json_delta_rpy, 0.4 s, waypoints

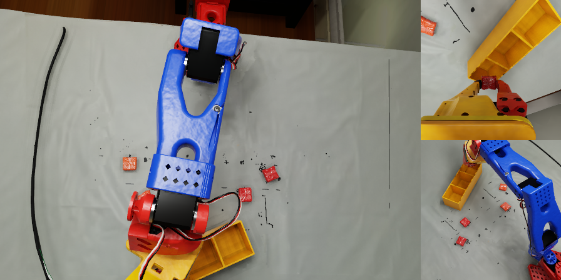R 313 -38 71, 43 -6 -90, 44 88 15, 20. Camera 240 -30 464, -23 9 -97, -4 99 10

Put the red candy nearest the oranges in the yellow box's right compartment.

{"arm": {"position": {"x": 10.9, "y": -1.5, "z": -17.0}, "rotation": {"roll": -3.6, "pitch": -0.6, "yaw": 6.7}, "grip": 0.16}}
